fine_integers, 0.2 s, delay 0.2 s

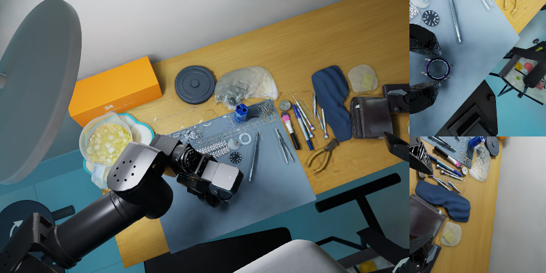R 367 -445 154, 73 32 -60, 38 -92 -2, 92. L 294 -28 45, -29 -41 -87, -81 59 0, 38. Camera 194 39 960, 26 -5 -96, -19 -98 0
36745,-44536,15414,-26051,-5069,-12931,9240,29441,-2805,4510,11974,-23709,3277,3801

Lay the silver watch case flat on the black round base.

36745,-44536,15414,-26051,-5069,-12931,9240,42057,-3342,4727,15748,-22056,4478,0
